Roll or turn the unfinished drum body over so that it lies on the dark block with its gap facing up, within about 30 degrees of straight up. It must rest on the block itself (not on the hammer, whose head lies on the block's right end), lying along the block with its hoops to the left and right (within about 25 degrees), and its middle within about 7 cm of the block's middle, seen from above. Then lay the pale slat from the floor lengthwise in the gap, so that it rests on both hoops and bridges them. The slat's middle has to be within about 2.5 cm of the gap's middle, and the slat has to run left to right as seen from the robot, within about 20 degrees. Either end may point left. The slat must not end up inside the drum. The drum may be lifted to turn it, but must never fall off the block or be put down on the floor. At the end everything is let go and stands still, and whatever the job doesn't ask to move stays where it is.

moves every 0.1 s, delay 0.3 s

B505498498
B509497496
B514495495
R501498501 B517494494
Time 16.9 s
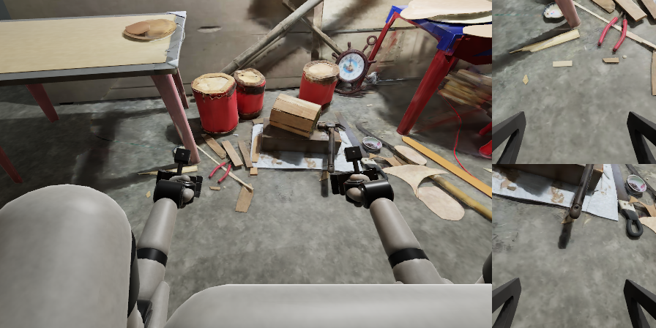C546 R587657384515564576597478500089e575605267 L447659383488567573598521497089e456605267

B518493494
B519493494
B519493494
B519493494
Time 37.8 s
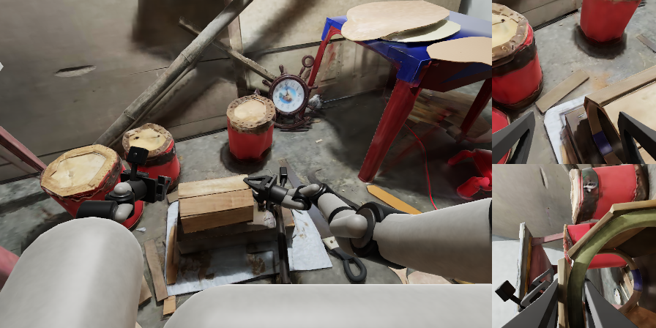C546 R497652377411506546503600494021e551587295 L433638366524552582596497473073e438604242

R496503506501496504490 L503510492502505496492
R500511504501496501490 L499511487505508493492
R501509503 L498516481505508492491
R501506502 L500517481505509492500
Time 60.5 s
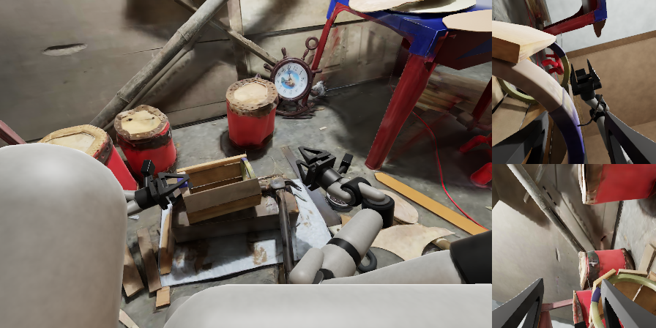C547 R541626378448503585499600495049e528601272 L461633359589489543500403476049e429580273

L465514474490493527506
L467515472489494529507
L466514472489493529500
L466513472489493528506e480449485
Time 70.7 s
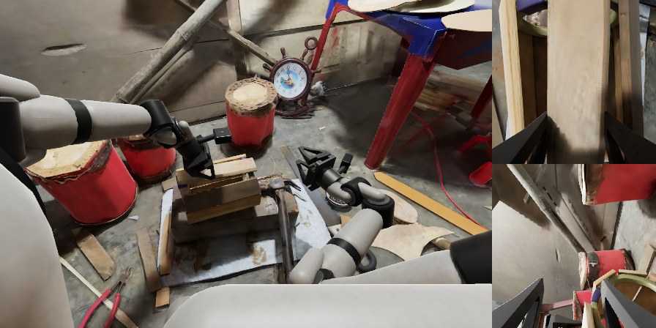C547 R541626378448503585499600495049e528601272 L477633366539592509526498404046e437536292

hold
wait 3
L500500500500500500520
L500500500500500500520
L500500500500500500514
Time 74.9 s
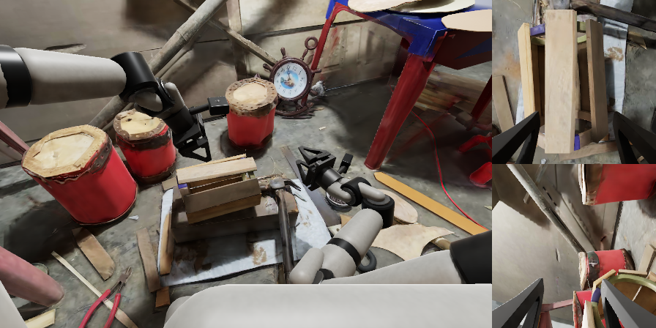C547 R541626378448503585499600495049e528601272 L477607360539592510526500403064e431520282

done
